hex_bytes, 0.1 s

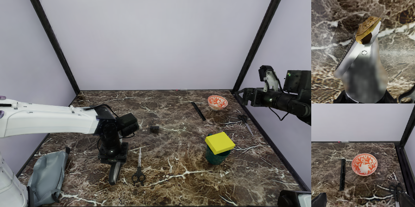R 391 346 466, -12 44 89, 99 8 9, 91. L -161 542 271, -3 100 -2, 100 3 2, 42. Camera 581, -1 65 76, 100 1 0

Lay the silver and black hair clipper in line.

8008008008008008000007FD7F981D800800800B5D
